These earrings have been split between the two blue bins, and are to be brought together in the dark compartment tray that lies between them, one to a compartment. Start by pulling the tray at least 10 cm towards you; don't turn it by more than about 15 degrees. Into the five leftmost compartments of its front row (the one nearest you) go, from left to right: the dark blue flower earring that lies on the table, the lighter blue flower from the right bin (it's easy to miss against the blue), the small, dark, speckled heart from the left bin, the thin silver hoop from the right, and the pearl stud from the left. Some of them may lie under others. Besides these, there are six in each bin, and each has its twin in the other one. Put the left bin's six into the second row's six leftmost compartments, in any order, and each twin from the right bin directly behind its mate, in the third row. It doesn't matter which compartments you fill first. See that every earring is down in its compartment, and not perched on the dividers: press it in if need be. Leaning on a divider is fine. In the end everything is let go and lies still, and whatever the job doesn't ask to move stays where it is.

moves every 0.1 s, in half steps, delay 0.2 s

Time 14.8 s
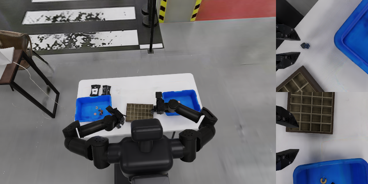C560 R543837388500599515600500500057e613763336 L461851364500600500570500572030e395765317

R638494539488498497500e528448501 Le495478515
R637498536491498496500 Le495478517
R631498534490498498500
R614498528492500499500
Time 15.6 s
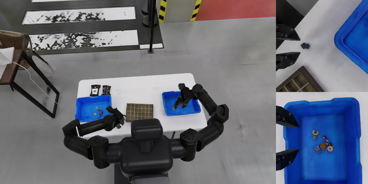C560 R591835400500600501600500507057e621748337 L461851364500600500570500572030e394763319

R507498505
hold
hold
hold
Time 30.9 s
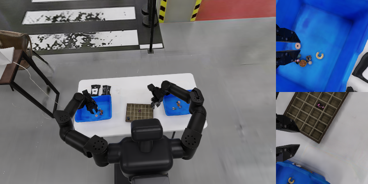C560 R541838403500600500586500551032e593743360 L403847395500600500588500547018e391744328

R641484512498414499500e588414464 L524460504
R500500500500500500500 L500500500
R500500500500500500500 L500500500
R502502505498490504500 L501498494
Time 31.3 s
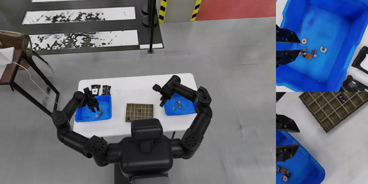C560 R555836407499600503567498575032e600737358 L408839395501600500588499547017e389741326

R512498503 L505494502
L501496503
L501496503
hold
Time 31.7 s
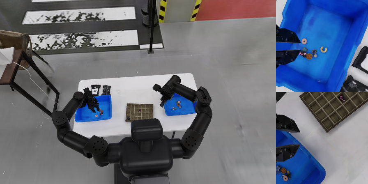C560 R556836407499600502565499576032e600737358 L408840394501600500588499547017e389741326

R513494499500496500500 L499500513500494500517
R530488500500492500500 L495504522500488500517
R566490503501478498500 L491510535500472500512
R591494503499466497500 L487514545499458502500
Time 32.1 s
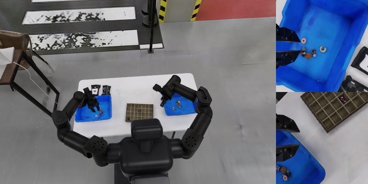C560 R557836407498600502563500578032e601736357 L408840396501600500587499549025e390742327

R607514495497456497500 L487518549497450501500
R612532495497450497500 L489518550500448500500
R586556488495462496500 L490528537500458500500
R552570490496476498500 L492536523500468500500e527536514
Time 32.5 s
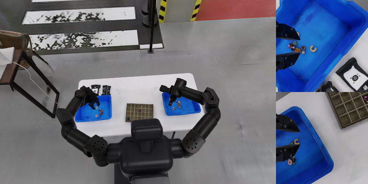C560 R575836409499600502539499592032e610730352 L406842406500600500567500574033e395745332

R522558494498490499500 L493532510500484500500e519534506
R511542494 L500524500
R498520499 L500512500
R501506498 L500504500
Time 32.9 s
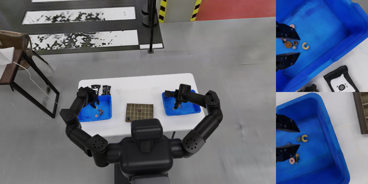C560 R585848408500600500524500597032e613732350 L404848410500600500553499585033e399750334

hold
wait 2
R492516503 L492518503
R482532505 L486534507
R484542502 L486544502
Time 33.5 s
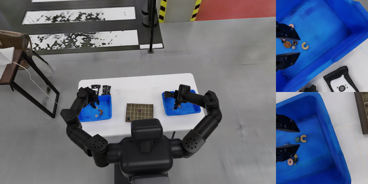C560 R585850408500600500524500597032e612734350 L404849411501600501553499585033e400751335

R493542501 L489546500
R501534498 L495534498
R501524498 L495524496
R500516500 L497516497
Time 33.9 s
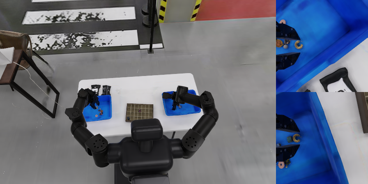C560 R582857409500600501524500597032e609738352 L403857412501600501553499585033e406754339

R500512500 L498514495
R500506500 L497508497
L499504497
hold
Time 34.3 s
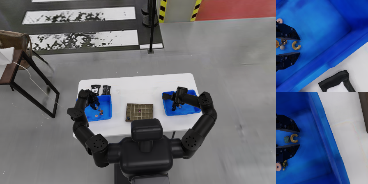C560 R582860409500600500524500597032e608740353 L402860412501600501553499585033e408756340

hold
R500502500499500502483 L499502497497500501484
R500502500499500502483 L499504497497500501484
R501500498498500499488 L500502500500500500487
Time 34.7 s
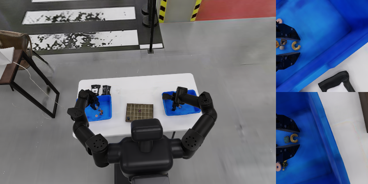C560 R582860409500600500524500597030e608740353 L402860411501600500553500585031e409756341

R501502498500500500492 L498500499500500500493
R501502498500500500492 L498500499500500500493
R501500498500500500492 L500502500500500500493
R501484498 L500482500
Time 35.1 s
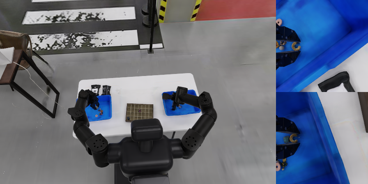C560 R582860409500600500524500597024e608739353 L402860411500600500553500585024e409756340

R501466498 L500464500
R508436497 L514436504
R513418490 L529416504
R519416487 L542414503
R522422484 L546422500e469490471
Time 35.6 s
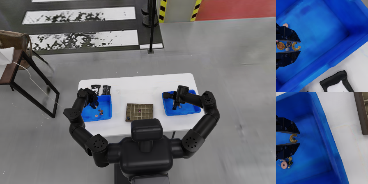C560 R583852407500600500525500597024e611735351 L403852410499600499552501585024e403753337

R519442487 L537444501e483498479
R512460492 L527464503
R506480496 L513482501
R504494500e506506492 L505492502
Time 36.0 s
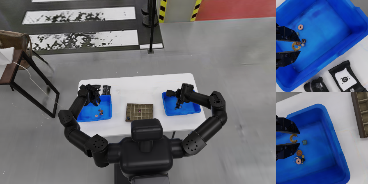C560 R587838404499600500524500597024e618727345 L410838410500600500553500585024e396750332

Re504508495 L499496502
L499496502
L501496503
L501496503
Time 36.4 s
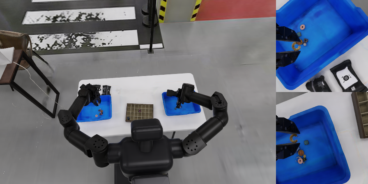C560 R587837404500600500524500597024e619727344 L411837410500600500553500585024e396749331

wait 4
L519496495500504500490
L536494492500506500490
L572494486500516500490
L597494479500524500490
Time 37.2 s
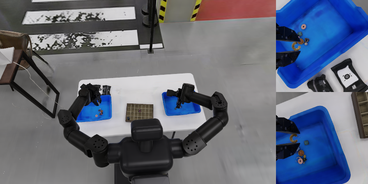C560 R587837404499600500524500597024e619727344 L413836410500600500554500584024e396749331

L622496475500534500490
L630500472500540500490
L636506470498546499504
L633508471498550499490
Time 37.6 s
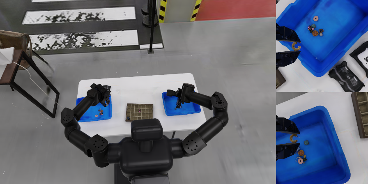C560 R587837404499600500524500597024e619727344 L434834406500600501569500573024e398751333

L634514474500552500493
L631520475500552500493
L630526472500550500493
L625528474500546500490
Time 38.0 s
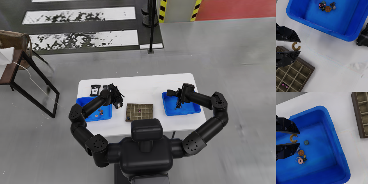C560 R587837404499600500524500597024e619727344 L462836401501600500590499543024e407754340

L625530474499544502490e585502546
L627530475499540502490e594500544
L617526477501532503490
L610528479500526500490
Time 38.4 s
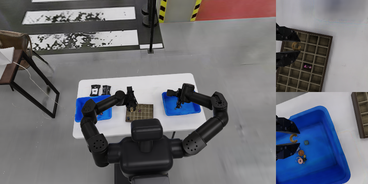C560 R587837404499600500524500597024e619727344 L489841395501600500599499511024e424756349

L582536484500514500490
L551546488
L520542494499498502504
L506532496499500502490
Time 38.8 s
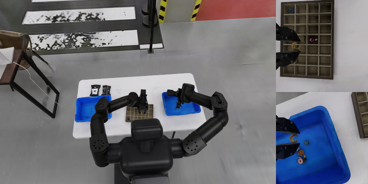C560 R587837404499600500524500597024e619727344 L510847392501600500600499495024e440758353

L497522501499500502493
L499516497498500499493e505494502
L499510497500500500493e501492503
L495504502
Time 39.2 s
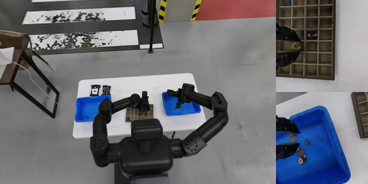C560 R587837404499600500524500597024e619727344 L512853391501600500600499496024e445760353

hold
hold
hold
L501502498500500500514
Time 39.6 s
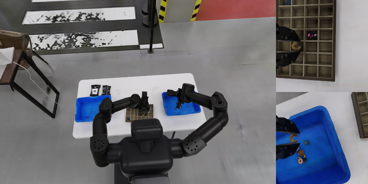C560 R587837404499600500524500597024e619727344 L511853391500600500600500496024e445759353

L500500500500500500509
L500500500500500500506
hold
hold
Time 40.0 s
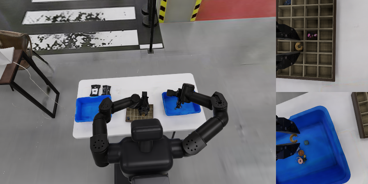C560 R587837404499600500524500597024e619727344 L511853391500600500600500496031e445759353

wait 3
L498484499
L496466500
L464454502500502500500
L432452501501504498500
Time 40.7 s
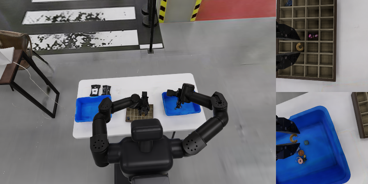C560 R587837404499600500524500597024e619727344 L511852390500600500600500496032e442758353

L396460502500508500500
L383466499500512500500
L376470500501514498500
L376470500501516498500
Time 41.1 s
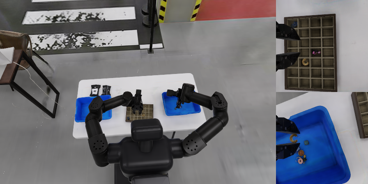C560 R587837404499600500524500597024e619727344 L494843390500600499600500491032e428753352

L376470500502516501500
L376472500502516501500
L376476500500518500500
L372480503500516500500
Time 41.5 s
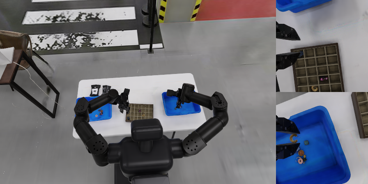C560 R587837404499600500524500597024e619727344 L468838389500600500598500479032e410746346

L369488504502514501500
L370492502502514501500
L373502501500514500500
L373512501500512500500
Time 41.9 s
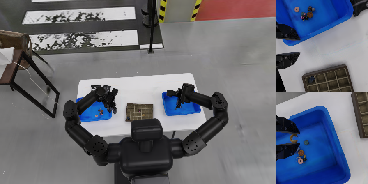C560 R587837404499600500524500597024e619727344 L441835389500600500594500466032e399741338

L376528498500510500500
L385538498500508500500
L411544494
L431546494
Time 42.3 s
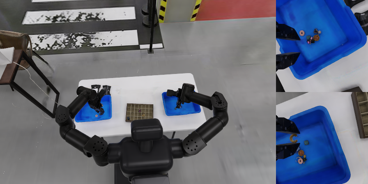C560 R587837404499600500524500597024e619727344 L415839389501600500591499458032e392740331

L462542496
L483536495
L497520497
L498508499
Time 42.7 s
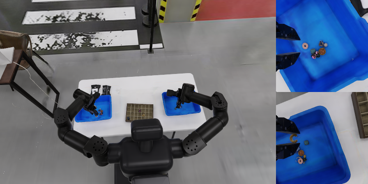C560 R587837404499600500524500597024e619727344 L403847389501600500590499456032e390741328

hold
hold
hold
hold
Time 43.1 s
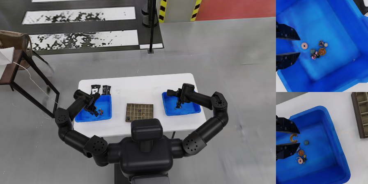C560 R587837404499600500524500597024e619727344 L403849389501600500590499456032e391742328

R481496498500502500490 L501510503
R461492498500506500490 L504518506
R419490499500514500490 L503528508
R393490499500520500490 L502534510
R368492501499526502490 L501532503
R364498501500536500490 L500526500
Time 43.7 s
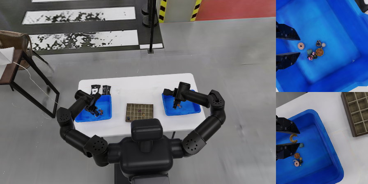C560 R577835403500600500534500594024e614729349 L404853391501600500590499456032e393744330

R358508501502540501490 L498518499
R357518498500542504490 L500514500
R359530497498544505490 L500512500
R357540496497546503490e388562521 L501510498
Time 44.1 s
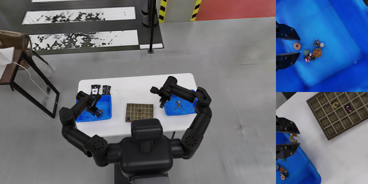C560 R550835403501600501556498583024e597740359 L404858391501600500590499457032e395746331

R359546493497542501490e390540517 L499508497
R371548496498534499490 L498508499
R417552496499518497490 L500504500
R449552497498508499490
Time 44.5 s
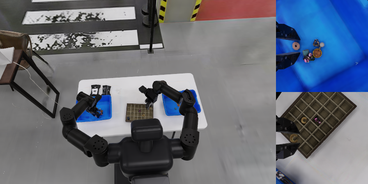C560 R522842402499600501578501563024e577751363 L404860391501600500590499457032e395747332

R477542497
R490530498
R498520499
R497514497
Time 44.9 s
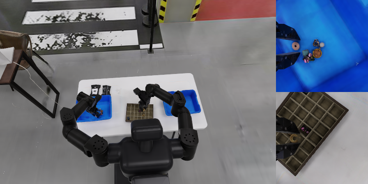C560 R512851402499600500581501559024e565755363 L404860391501600500590499457032e395747332

R496508498e497492503
R496504498e498490505
hold
hold
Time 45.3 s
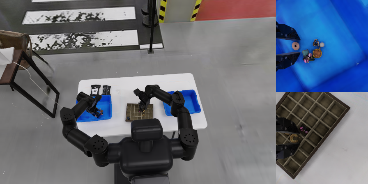C560 R512854402499600499581501558024e564755363 L404860391501600500590499457032e395747332

hold
R496500498
hold
hold
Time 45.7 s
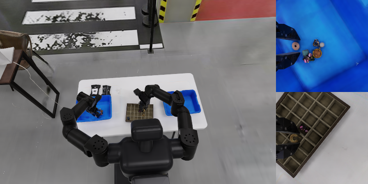C560 R512854402499600500581501558024e564754363 L404860391501600500590499457032e395747332

hold
hold
R500500500501500498514 L500500500499500502485
R500500500501500498510 L500500500499500502485
R500500500500500500507 L499500502502500501488
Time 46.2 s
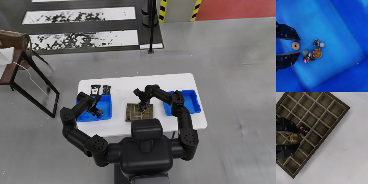C560 R512853402499600500581501558025e564754363 L404860391500600499590499457030e395747332

L495502502502500501495
hold
hold
hold
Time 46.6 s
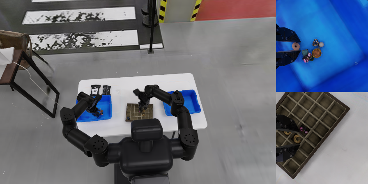C560 R512853402499600500581501558033e564754363 L404860391500600500590500457021e395747332

L498502499500500500506
hold
R504482502
R504466502
R531452503500506500500 L498492499
R562446503500510500500 L498482499
R599452509502520501500 L500464500
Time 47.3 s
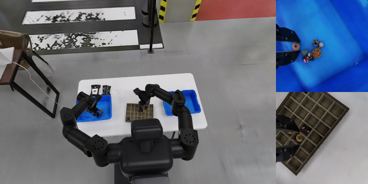C560 R513849402500600500582500557033e568753363 L404860391500600500590499457021e395747332

R609456506501526503500 L505452502
R620464505500532500500 L515442506
R617466503500534500500 L523438508
R618474504500536500500 L529438508
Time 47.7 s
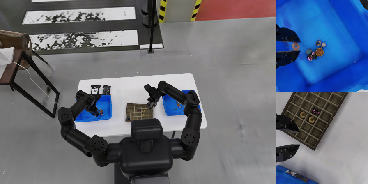C560 R534839403500600500590500543033e588750360 L404853390500600499590500457021e393744331

R622482506500538500500 L531442509
R623494504500536500500 L527452508
R626502503502534501500 L524460506
R615520502501528503500 L517470505
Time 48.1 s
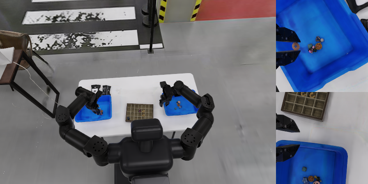C560 R560835404500600500599500517033e606747351 L410842391500600499590500457021e392740331

R610534503500524500500 L511478505
R579550500498514499500 L507488503
R555560500498506499500 L504494502e499478506
R521550498 L501496503e501476507
